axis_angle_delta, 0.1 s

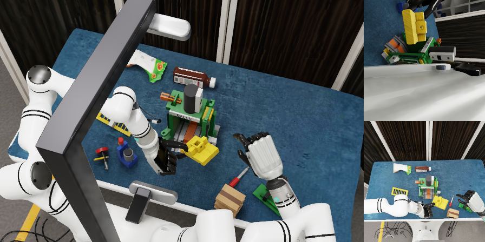R 337 -203 298, 29 83 -47, 31 38 87, 50, tips -14 69 142, -26 134 141, -27 81 80, -45 84 77, -63 89 72. L 307 -59 217, 51 -84 -19, -13 14 -98, 21, tips 10 86 136, 25 123 138, 30 85 81, 49 88 78, 67 93 74. Camera -295 -242 1502, 47 16 -87, 31 -95 0

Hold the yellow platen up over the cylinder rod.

right position: -0.5 2.0 -1.4; rotation: 0.25 -0.46 0.85 3.8; gripper: 5.8; thumb: 0.0 0.0 0.0; index: 0.0 0.0 0.0; middle: 0.0 0.0 0.0; little: 0.0 0.0 0.0
left position: 0.2 0.1 0.1; rotation: -0.88 0.43 -0.22 1.3; gripper: 0.0; thumb: 0.0 -0.1 0.0; index: 0.0 0.1 0.0; ring: 0.0 0.0 0.0
